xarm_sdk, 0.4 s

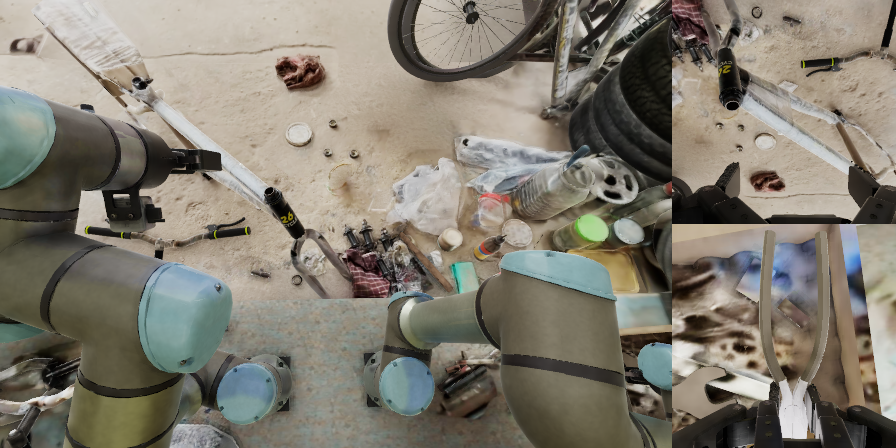R -2 -714 299, 0 0 -100, 14 99 0, 24. L 370 225 692, 49 -3 -87, 1 100 -3, 88. Camera 77 1 1135, 38 -4 -93, -4 -100 3
right.set_servo_cartesian([-2.2, -714.1, 298.7, -179.9, -0.2, 171.8])
right.set_gripper_position(231)
left.set_servo_cartesian([369.6, 224.9, 691.9, -178.2, 29.4, -179.7])
left.set_gripper_position(850)

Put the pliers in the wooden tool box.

right.set_servo_cartesian([-2.2, -713.3, 280.5, -180.0, -0.2, 171.8])
right.set_gripper_position(3)
left.set_servo_cartesian([369.5, 225.0, 692.0, -178.2, 29.4, -179.7])
